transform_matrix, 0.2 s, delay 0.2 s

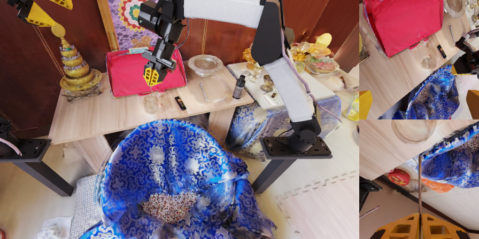R 153 11 158, -38 41 -83, -44 -87 -22, 1. L 221 249 337, 32 -55 -77, -22 -84 50, 90. Camera -315 -68 500, 67 -2 -75, -2 -100 1
right matrix: 0.813 -0.438 -0.383 0.153 -0.278 -0.870 0.406 0.011 -0.511 -0.224 -0.830 0.158; gripper: 0.001
left matrix: 0.921 -0.222 0.319 0.221 -0.013 -0.838 -0.546 0.249 0.389 0.499 -0.775 0.337; gripper: 0.090

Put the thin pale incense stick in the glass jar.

right matrix: 0.642 -0.585 -0.495 0.162 -0.358 -0.800 0.481 0.024 -0.678 -0.132 -0.723 0.167; gripper: 0.000
left matrix: 0.921 -0.222 0.319 0.221 -0.012 -0.838 -0.546 0.249 0.389 0.499 -0.775 0.337; gripper: 0.091
